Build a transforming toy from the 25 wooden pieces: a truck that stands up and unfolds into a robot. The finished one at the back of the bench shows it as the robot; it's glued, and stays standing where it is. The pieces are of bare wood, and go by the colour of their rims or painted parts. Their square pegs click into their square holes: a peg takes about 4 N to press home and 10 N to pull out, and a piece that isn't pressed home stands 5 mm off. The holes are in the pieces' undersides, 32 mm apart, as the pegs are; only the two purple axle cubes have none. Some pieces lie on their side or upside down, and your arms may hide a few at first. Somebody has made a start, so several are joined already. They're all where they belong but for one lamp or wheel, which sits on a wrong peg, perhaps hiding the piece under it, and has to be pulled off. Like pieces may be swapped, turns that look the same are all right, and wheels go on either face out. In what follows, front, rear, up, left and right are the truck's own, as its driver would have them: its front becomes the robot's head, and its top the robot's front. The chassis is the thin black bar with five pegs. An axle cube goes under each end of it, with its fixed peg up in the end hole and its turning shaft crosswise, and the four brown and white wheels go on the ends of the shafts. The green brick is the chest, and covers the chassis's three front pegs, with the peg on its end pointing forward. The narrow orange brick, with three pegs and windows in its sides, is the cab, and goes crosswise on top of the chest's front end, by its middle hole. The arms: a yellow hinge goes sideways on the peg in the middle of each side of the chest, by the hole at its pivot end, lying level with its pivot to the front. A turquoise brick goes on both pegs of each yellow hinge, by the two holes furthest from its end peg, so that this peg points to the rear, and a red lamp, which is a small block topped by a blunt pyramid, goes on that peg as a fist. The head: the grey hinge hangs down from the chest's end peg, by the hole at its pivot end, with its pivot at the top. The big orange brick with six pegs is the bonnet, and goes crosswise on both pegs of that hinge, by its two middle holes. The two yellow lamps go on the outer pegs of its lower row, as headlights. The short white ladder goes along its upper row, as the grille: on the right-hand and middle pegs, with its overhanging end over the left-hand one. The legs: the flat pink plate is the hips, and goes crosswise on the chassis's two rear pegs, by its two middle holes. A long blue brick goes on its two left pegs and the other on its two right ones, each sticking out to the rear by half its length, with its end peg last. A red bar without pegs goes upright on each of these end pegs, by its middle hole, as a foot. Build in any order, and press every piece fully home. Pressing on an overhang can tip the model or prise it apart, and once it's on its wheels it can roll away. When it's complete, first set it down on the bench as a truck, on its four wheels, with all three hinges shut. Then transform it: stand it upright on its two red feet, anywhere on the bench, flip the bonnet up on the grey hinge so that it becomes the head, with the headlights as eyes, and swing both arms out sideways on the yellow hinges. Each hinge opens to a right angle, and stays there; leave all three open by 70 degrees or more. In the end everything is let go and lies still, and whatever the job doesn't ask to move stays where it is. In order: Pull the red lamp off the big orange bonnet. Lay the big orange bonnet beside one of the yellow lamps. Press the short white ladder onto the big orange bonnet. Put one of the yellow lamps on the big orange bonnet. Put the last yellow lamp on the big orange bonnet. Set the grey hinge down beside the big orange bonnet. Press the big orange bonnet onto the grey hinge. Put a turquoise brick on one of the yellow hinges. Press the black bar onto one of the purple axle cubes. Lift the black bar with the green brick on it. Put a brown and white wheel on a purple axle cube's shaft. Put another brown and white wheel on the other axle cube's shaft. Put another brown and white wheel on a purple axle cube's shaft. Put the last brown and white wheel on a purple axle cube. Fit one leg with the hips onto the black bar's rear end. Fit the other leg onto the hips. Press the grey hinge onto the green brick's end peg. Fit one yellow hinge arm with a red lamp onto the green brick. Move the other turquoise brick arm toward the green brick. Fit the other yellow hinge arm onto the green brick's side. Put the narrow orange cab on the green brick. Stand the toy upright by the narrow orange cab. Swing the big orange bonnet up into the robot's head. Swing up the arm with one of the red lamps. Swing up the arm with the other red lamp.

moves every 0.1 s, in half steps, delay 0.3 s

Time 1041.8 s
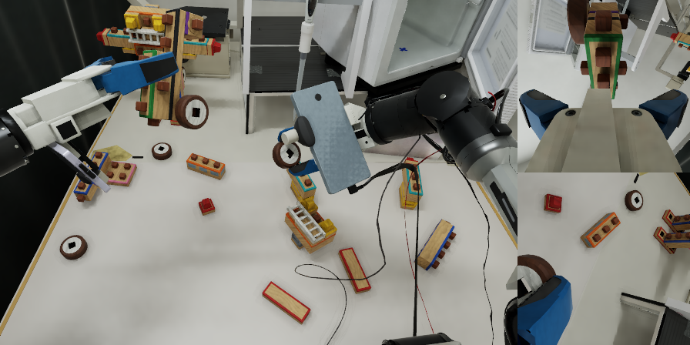C548 R518618366440571537463435566048 L466574369567504574432542560029

R465494484518476504490 L526588497480512500490
R463500496515480503490 L529586492479514499490
R461506502514484504490 L533580487480516498490
R472502509511492504490 L542574479480518498490
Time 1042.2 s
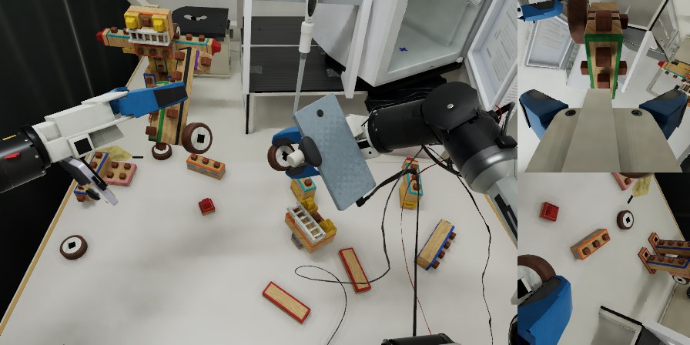C548 R515617363435567535455428552048 L468590371570515570433548556029

R483498511507498505490 L550572473480522498490
R493494511 L553568471481522495490
R495494509 L556564464482524496490
R495494507 L553556461482522496490
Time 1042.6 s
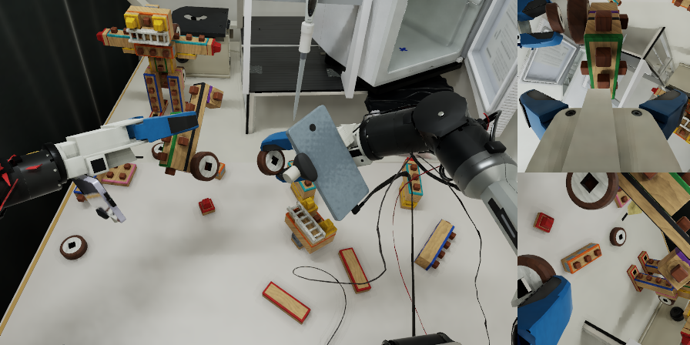C548 R511618362432565533450425544048 L471603371573523565435553554029

R495494507 L549544462485520497490
R497496505 L544536465486518496490
R498498504 L538532468489516496490
L532526470491514495490
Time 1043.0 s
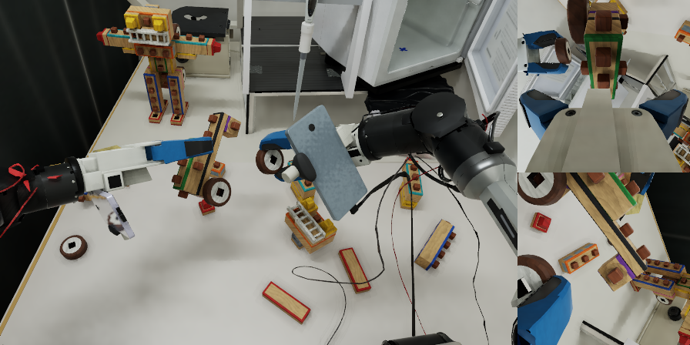C548 R510618362431564534451424544048 L478614367578530555440559554029

L529518472493512495490
L526512475493512495490
L523508477493510495490
L521508478493510495490
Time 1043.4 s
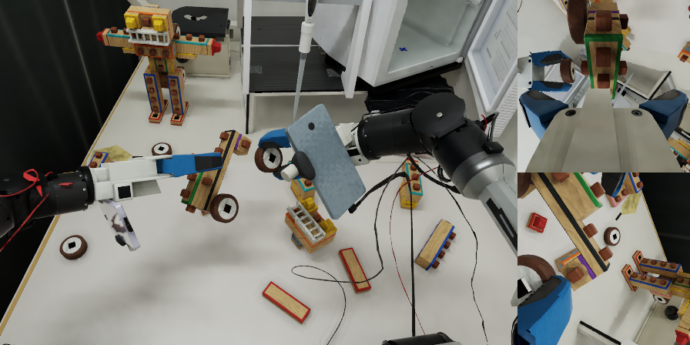C548 R510617363430563535452424543048 L483621363581533548443562554029

L523510477493510495490
L523512477493510495490
L520506480493510495490
L515500483495508494490
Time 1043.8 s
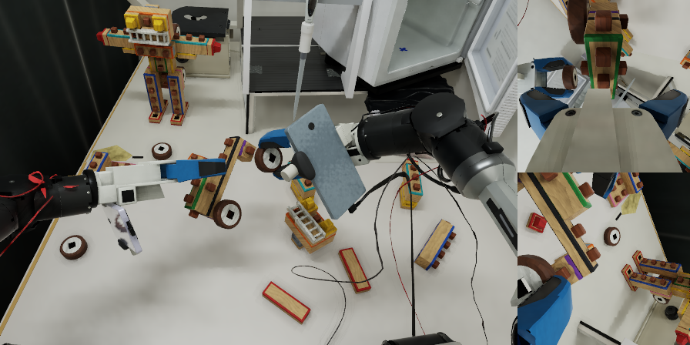C548 R510618363430563534452424543048 L485623361582534545444563554029

L513496484498506494490
L512496486498506494490
L513496487498506494490
L513494487498506494490
